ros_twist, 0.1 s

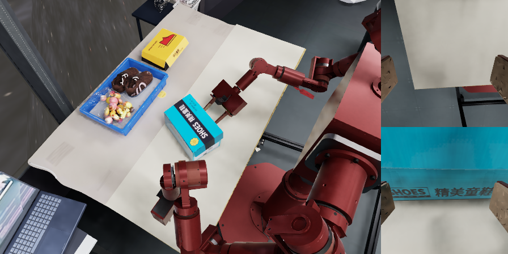R 452 -25 69, 33 77 -55, 92 -40 -1, 74. L 342 411 161, 1 -1 -100, -1 -100 1, 74. Camera 159 593 1062, 29 -44 -85, -84 -54 -1

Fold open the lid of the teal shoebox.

right_twist: {linear: {x: 0.003, y: 0.054, z: -0.082}, angular: {x: -0.09, y: -0.03, z: 0.02}}
right_gripper: {position: 0.074}
left_twist: {linear: {x: 0.000, y: 0.000, z: 0.000}, angular: {x: 0.00, y: 0.00, z: 0.00}}
left_gripper: {position: 0.074}
